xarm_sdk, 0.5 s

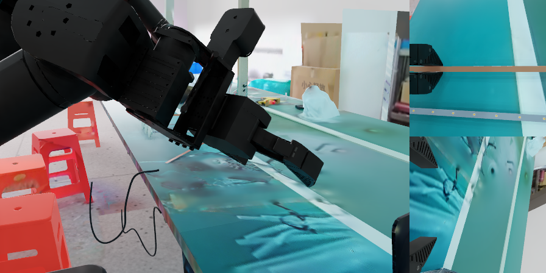R 366 -451 154, 74 30 -60, 37 -93 -1, 108. L 411 550 42, -12 47 -87, -4 -88 -47, 9. Camera 85 -878 340, 34 91 -26, 94 -35 0
right.set_servo_cartesian([366.2, -450.9, 153.6, -179.1, -52.8, 21.2])
right.set_gripper_position(850)
left.set_servo_cartesian([411.3, 549.9, 42.4, -151.8, 7.1, 1.3])
left.set_gripper_position(73)

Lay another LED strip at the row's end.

left.set_servo_cartesian([412.8, 548.7, 31.6, -151.9, 7.0, 1.1])
left.set_gripper_position(0)
